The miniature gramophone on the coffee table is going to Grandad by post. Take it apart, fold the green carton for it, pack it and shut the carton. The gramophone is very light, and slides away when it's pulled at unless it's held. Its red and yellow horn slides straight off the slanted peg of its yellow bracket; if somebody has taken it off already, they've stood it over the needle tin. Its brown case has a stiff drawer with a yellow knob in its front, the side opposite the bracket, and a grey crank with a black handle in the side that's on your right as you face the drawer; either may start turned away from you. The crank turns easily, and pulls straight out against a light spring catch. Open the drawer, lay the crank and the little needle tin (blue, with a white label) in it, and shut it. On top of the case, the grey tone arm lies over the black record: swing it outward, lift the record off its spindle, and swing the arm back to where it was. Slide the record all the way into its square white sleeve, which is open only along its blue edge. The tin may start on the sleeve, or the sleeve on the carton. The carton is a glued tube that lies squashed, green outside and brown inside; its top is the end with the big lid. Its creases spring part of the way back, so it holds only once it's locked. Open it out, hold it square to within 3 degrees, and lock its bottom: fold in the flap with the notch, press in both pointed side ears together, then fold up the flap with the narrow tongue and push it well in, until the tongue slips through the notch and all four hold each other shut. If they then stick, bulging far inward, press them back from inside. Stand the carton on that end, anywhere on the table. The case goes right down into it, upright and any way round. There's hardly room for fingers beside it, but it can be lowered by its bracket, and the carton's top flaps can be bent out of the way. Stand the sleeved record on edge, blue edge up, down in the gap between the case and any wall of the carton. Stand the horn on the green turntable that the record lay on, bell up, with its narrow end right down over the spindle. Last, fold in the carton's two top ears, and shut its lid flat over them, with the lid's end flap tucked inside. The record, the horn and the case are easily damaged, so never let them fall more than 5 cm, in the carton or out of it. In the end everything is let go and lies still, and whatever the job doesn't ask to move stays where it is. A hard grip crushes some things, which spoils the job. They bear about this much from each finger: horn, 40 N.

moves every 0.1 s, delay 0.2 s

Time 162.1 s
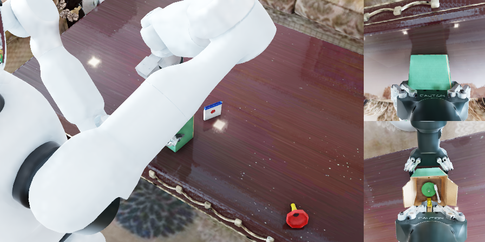C552 R497734452513598514430499571010e519604378 L493755448557558558429500570089e405657460

R499518498502500499491
R498517497
R499511497
R500509497e507515498
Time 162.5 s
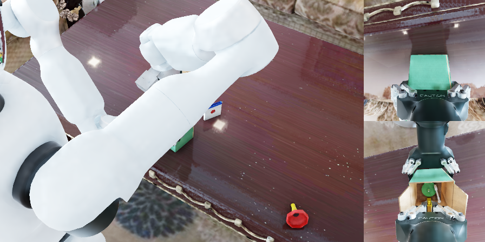C552 R497742451516598515430500571010e522612379 L493755448557558558429500570089e405657460

R501509499e508517497
R498510498
R498507499501500500491
R499506500
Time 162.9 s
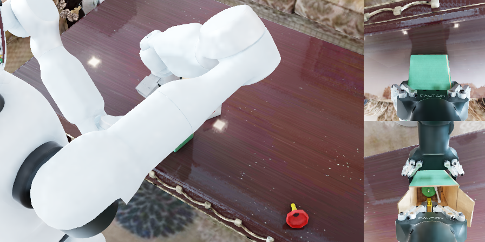C552 R498746450516598515430500571010e523617379 L493755448557558558429500570089e405657460

R499508498
R500508498e505515498
R500505499e505513498
R498503499
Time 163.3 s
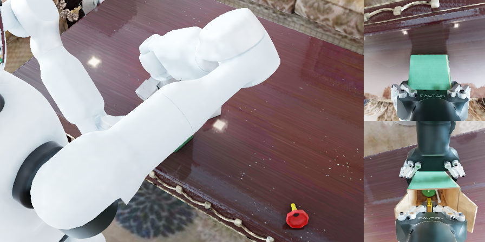C552 R498748450516597516429500571010e524619379 L493755448557558558429500570089e405657460

hold
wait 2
R499500500500500500514
R500500500500500500507
R500500499500500500505
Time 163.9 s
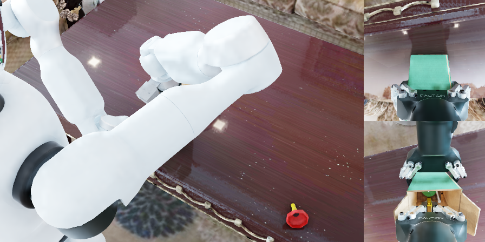C552 R497749450516597516430500571011e525622379 L493755448557558558429500570089e405657460

hold
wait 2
R498487497
R496473495
R493457496
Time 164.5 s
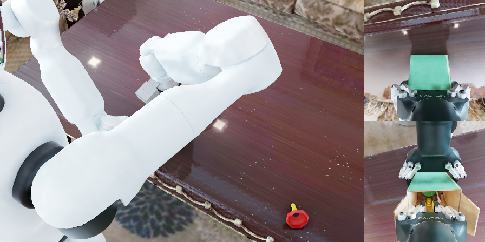C552 R497748450516597516430500571017e525620378 L493755448557558558429500570089e405657460

R491451494
R490447494e507481481
R490447493e508483481
R500453493500501501509
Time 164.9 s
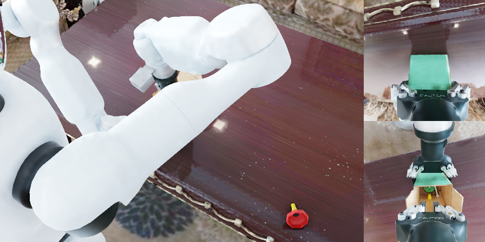C552 R495732447517597516430500571017e527612373 L493755448557558558429500570089e405657460

R512458494499502501509
R525468496499503502507
R529476499500504502500
R532481499499505502500
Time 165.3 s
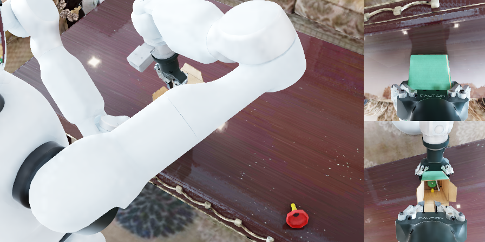C552 R497714443515598514431501573025e530605364 L493755448557558558429500570089e405657460

R532485500499504502500
R536487502499505502500
R526492501499505502500
R525500508499506502500
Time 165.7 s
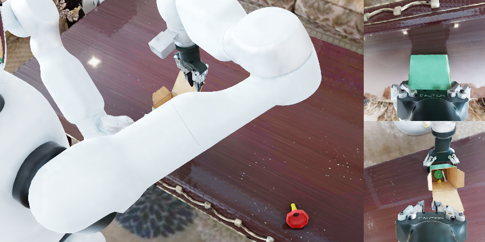C552 R509707443513599512435499576026e533604357 L493755448557558558429500570089e405657460

R528509512497507504500e497504510
R529512511497508504500e497505512
R523518514498507502500
R515525518498507503500
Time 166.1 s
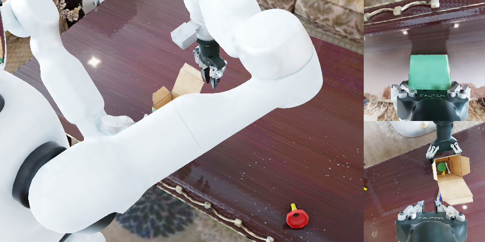C552 R520708445509599508442499581026e533605358 L493755448557558558429500570089e405657460

R511531518497507504500
R509518511498504502500
R504519511499503501500
R501526516499503502500
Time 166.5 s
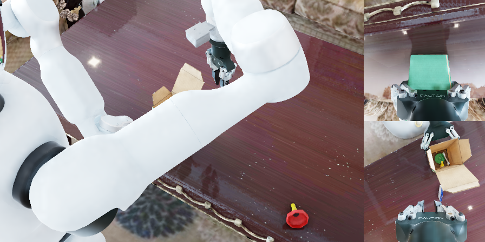C552 R525716451506600504449499586026e532611365 L493755448557558558429500570089e405657460

R499527513498503502500
R499526513499503501500
R497528516499503501500
R496530514499503502500
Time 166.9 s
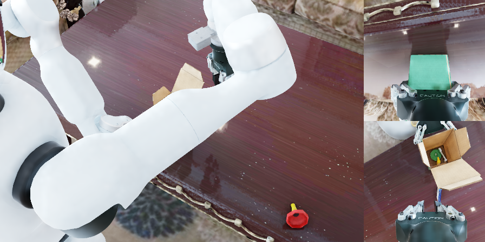C552 R526725456503600502452500588026e529617372 L493755448557558558429500570089e405657460

R499519509
R500514508499502501500
R498514509
R497516507499502501500
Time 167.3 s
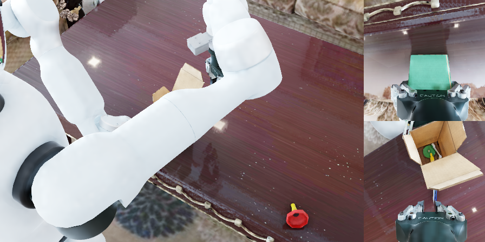C552 R525735462502600501455500589026e526625379 L493755448557558558429500570089e405657460

R499512506
R499510506
R499508505e498513503
R499507504e499513502
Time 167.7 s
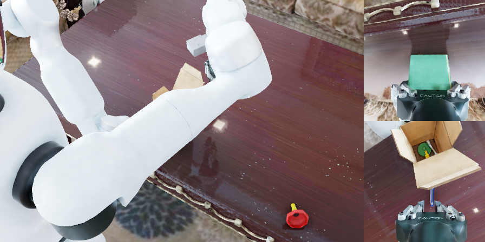C552 R524740465501600500457500590026e523630383 L493755448557558558429500570089e405657460

R497507504500502501500
R499507504
R498506504
R499503502
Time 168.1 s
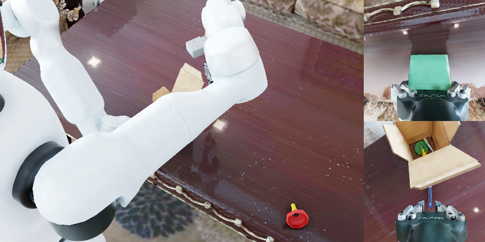C552 R524743466501600500458500591026e522633384 L493755448557558558429500570089e405657460

hold
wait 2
R499508501
R498513501
R498515499
